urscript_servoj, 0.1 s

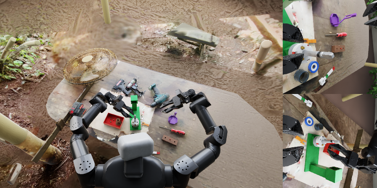R joints -70 -56 65 -77 -42 5 86, 486 -194 222, -15 80 -58, 98 18 0, 25. L joints -70 30 -75 -57 36 -7 -84, 482 34 124, -37 -75 -55, -90 44 0, 24. Camera -123 -17 1357, 55 -2 -83, 0 -100 2
servoj([-1.2276, -0.9791, 1.1298, -1.3416, -0.7310, 0.0824, 1.4923]) # right
rq_move(187) # right
servoj([-1.2189, 0.5309, -1.3170, -0.9924, 0.6283, -0.1291, -1.4709]) # left
rq_move(190) # left

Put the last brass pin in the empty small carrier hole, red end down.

rq_move(186) # right
servoj([-1.2573, 0.6277, -1.3117, -1.1925, 0.6550, 0.0322, -1.3930]) # left
rq_move(186) # left
